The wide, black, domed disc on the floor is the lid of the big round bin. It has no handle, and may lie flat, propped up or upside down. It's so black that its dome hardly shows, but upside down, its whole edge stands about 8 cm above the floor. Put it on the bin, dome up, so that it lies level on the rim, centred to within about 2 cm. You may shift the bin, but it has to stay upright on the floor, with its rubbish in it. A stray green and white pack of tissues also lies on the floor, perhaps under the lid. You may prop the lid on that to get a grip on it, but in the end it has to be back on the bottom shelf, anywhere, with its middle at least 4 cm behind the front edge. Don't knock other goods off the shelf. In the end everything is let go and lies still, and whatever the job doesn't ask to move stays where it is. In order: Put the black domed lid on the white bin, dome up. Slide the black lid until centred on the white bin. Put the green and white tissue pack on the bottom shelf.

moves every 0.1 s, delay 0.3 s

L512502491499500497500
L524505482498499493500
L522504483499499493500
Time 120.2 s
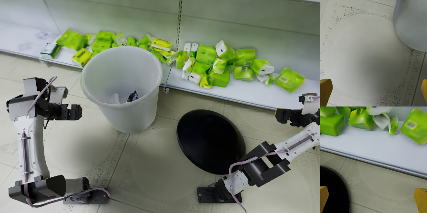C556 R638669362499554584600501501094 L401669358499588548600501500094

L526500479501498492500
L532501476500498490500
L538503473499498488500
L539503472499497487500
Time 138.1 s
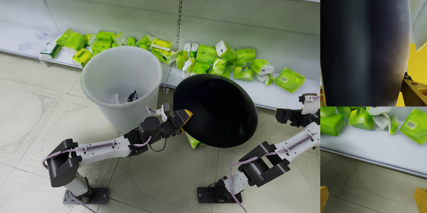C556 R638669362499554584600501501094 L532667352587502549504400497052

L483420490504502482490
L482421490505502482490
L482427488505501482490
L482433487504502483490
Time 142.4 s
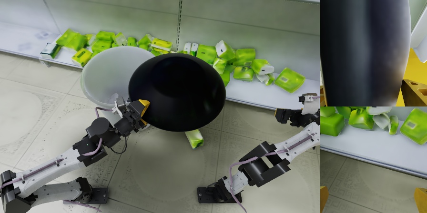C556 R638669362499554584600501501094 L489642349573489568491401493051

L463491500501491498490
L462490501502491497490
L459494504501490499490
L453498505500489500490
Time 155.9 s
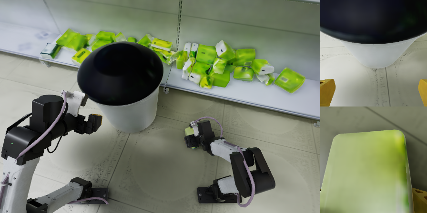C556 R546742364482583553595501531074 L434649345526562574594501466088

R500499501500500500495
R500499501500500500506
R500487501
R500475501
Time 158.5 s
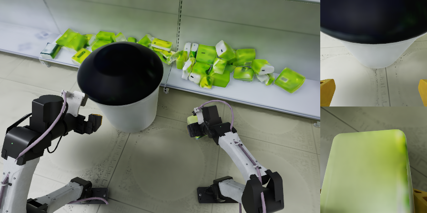C556 R547711364482583553595501531072 L434649345526562574594501466088

R527499514498502500500
R534497519498503500500
R524499513
R523500513497501500500
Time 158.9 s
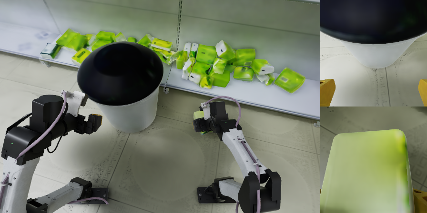C556 R554708369486582556597500525072 L434649345526562574594501466088

R526499514497501501500
R534498519498503501500
R525500513
R523500513498501501500
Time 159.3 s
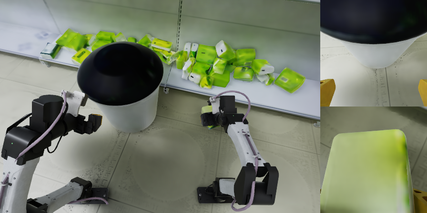C556 R565706375490582556598500518072 L434649345526562574594501466088

R526499515498502501500
R534498520498504501500
R525501513498502501500
R524502514498502501500
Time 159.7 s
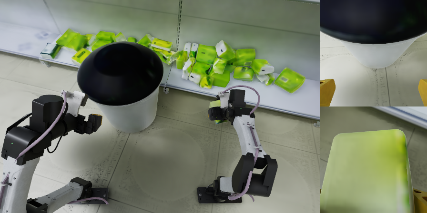C556 R574704380493582557599500513072 L434649345526562574594501466088

R526501516497502502500
R533500522498503502500
R525503515498502501500
R522505517498501501500
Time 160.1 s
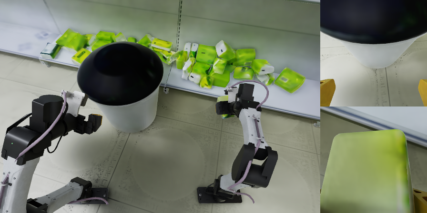C556 R584701386496582557600500507072 L434649345526562574594501466088

R523505521498501502500
R530505527498503502500
R523509518497502502500
R521510520497501502500
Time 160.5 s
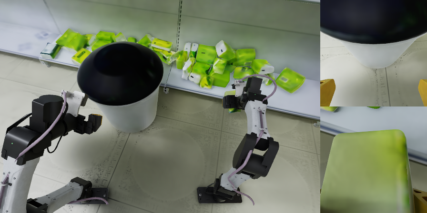C556 R594699394499582557600500502072 L434649345526562574594501466088

R521510524498501502500
R526511532
R520513521497501502500
R519515522497500502500
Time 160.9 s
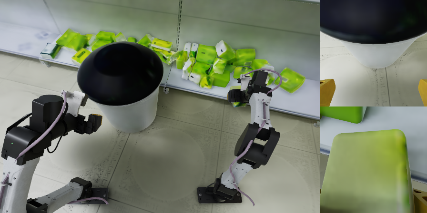C556 R602699401501582557600500498072 L434649345526562574594501466088

R520514525497500502500
R522513529499501501500
R518516520498501502500
R512522512497500502500
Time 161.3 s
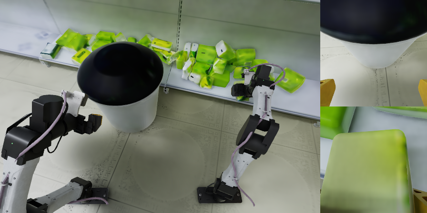C556 R609699412502582557600500496072 L434649345526562574594501466088

R510524509497500502500
R508526508497500502500
R507522506
R506521504
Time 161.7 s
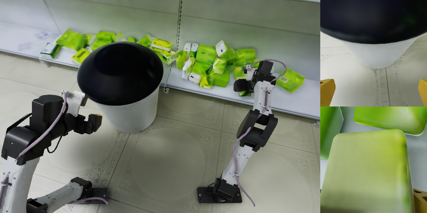C556 R614701419503582557600500495072 L434649345526562574594501466088

R505518503
R505519502
R504524500498500502500
R503528498497500502500
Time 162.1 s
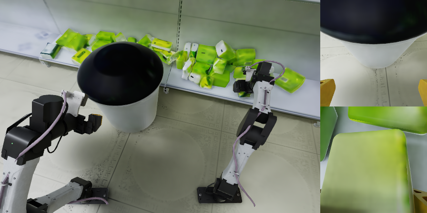C556 R615705421503582556600500495072 L434649345526562574594501466088

R502533496495500503500
R501533494494500504500
R501528495494500503500
R501528494494500503500
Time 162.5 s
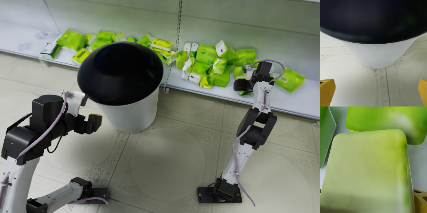C556 R616704423504580560600499495072 L434649345526562574594501466088

R501528494494500503500
R501527494494500503500
R501527494494500503500
R501524495495500503500
R501516496497500502500
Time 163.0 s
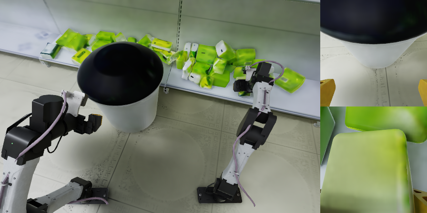C556 R616705423504581559600499495072 L434649345526562574594501466088

R500505498
R499502499
R499502498
R499502498
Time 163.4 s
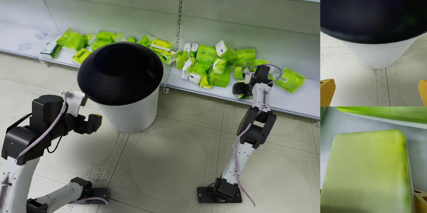C556 R617711422503583556600501494072 L434649345526562574594501466088

R499502498
R499502498
R499502498
R499502498
R500502499
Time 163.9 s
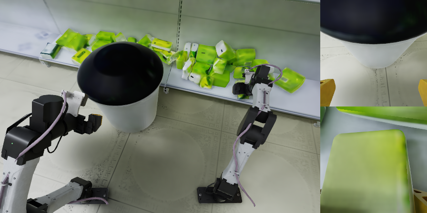C556 R617711422502583556600501495072 L434649345526562574594501466088

R500502499
R500502499
R500502499499500501523
R500501499499500501523
R500499501500500500513
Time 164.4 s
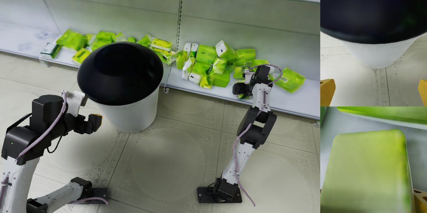C556 R616711422502583556600501495072 L434649345526562574594501466088

R500496504
R500496504
R500496504
R499487496
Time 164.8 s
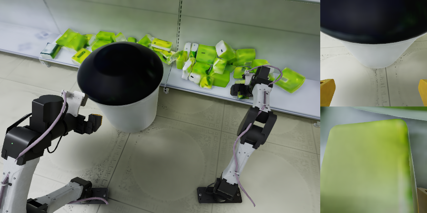C556 R616713421501584554600502495094 L434649345526562574594501466088

R497478487
R495466475
R494453466
R494440461505500498500
R495435462506499497500
R494442465505499497500
R494452470505499497500
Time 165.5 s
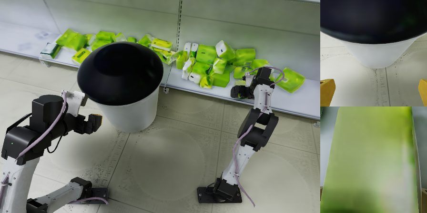C556 R615709414500586551600504494094 L434649345526562574594501466088

R495467480504499498500
R496479487503499498500
R497486492
R498487492
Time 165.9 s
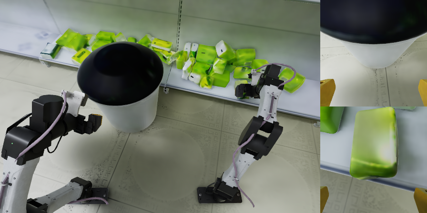C556 R614696405501585553600503494094 L434649345526562574594501466088

R498485493502499498500
R498485493503499498500
R499486495503499498500
R499489496
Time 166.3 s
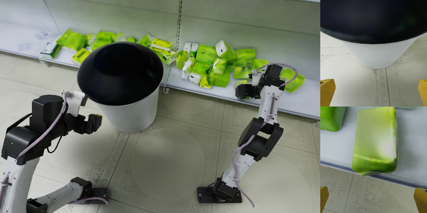C556 R613694403501584553600503494094 L434649345526562574594501466088

R500495499
hold
R500502501
R500502501
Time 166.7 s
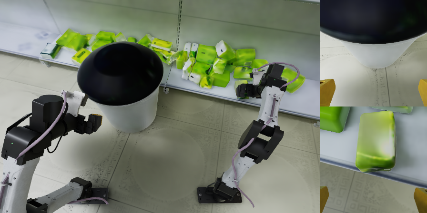C556 R613690402502583555600501495094 L434649345526562574594501466088

R500502501
R500502501
R500502501
R500502501
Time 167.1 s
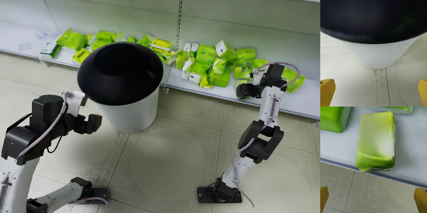C556 R613690401502583556600501495094 L434649345526562574594501466088

R500502501
R500502501
R500502501
hold
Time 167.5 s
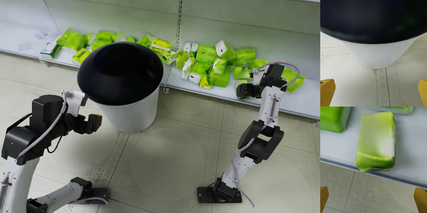C556 R613690401502583556600501495094 L434649345526562574594501466088

R500502500
hold
R500502501
R500502500
